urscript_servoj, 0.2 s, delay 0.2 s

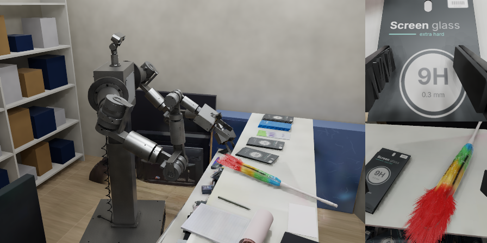R joints 156 -57 -84 -118 4 128 0, 647 -536 492, 82 -17 -54, -21 -98 0, 96. L joints 46 82 -70 -50 -28 57 23, 773 250 31, 45 -46 -77, -72 -70 0, 50. Torso joints 170. Base. Camera 494 -1936 1054, -4 94 -34, 100 4 0
servoj([2.7179, -0.9958, -1.4590, -2.0532, 0.0642, 2.2386, 0.0065]) # right
rq_move(0) # right
servoj([0.7945, 1.4235, -1.2254, -0.8755, -0.4831, 1.0020, 0.4050]) # left
rq_move(121) # left
set_torso([0.170])
set_base([0.000, 0.000, 0.0000])

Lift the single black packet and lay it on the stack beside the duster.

servoj([0.7812, 1.4312, -1.2252, -0.8233, -0.4911, 0.9689, 0.4250]) # left
rq_move(122) # left
